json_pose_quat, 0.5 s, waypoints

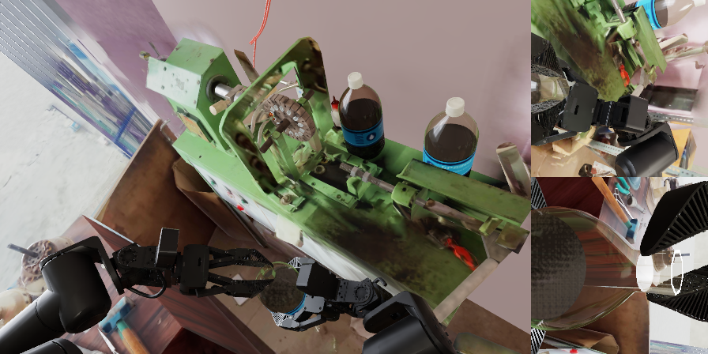R 291 171 180, -20 87 -44, 98 22 0, 86. L 299 147 310, 46 -73 -50, -84 -54 0, 25. Camera 210 -136 961, 34 49 -80, 49 -82 -30
{"right": {"position": [0.291, 0.171, 0.180], "rotation": [0.414, -0.531, -0.662, -0.329], "gripper": 0.086}, "left": {"position": [0.299, 0.147, 0.310], "rotation": [0.242, 0.760, -0.417, 0.437], "gripper": 0.025}}

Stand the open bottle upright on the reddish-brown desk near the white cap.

{"right": {"position": [0.292, 0.166, 0.182], "rotation": [0.416, -0.528, -0.663, -0.329], "gripper": 0.095}, "left": {"position": [0.299, 0.158, 0.311], "rotation": [0.238, 0.759, -0.418, 0.440], "gripper": 0.000}}
